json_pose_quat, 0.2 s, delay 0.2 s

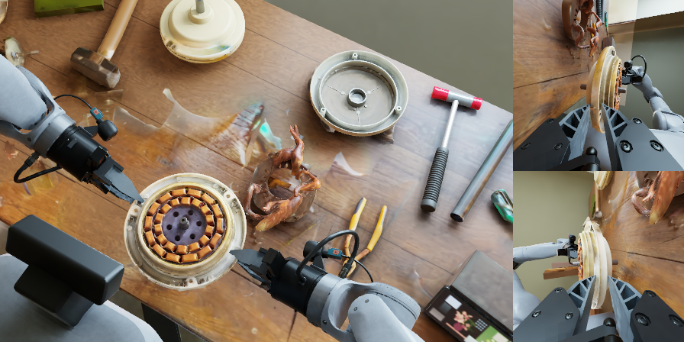R 242 -68 165, 5 94 -34, -2 -34 -94, 16. L 241 123 167, -10 -93 -36, 0 -37 93, 16. Camera 3 -233 1087, 38 21 -90, 48 -88 0
{"right": {"position": [0.242, -0.068, 0.165], "rotation": [0.573, -0.819, 0.020, -0.014], "gripper": 0.016}, "left": {"position": [0.241, 0.123, 0.167], "rotation": [0.563, 0.825, -0.030, -0.041], "gripper": 0.016}}

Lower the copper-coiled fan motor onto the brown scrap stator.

{"right": {"position": [0.245, -0.067, 0.171], "rotation": [0.580, -0.814, 0.020, -0.019], "gripper": 0.000}, "left": {"position": [0.243, 0.123, 0.170], "rotation": [0.566, 0.823, -0.032, -0.039], "gripper": 0.000}}
